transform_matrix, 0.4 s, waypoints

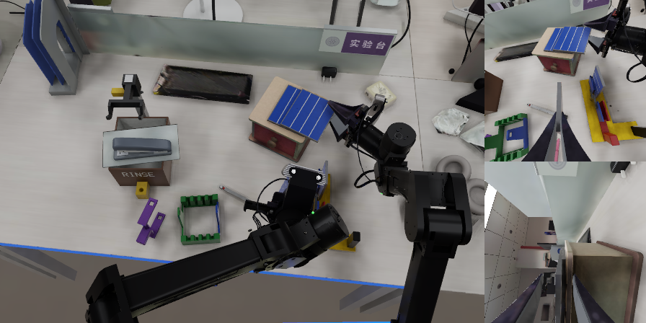R 555 -217 118, 72 69 0, -1 1 -100, 39. L 307 -91 188, 80 -5 -60, -19 -97 -16, 6. Camera 1 0 953, 44 0 -90, -1 -100 -1
right matrix: 0.695 -0.010 0.719 0.555 -0.719 0.010 0.695 -0.217 -0.015 -1.000 0.000 0.118; gripper: 0.039
left matrix: 0.576 -0.189 0.796 0.307 -0.243 -0.968 -0.055 -0.091 0.781 -0.162 -0.603 0.188; gripper: 0.006

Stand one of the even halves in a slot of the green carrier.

right matrix: 0.695 -0.011 0.719 0.555 -0.719 0.011 0.695 -0.217 -0.016 -1.000 0.000 0.118; gripper: 0.040
left matrix: 0.568 -0.413 0.712 0.292 -0.577 -0.817 -0.014 0.013 0.587 -0.402 -0.703 0.199; gripper: 0.000
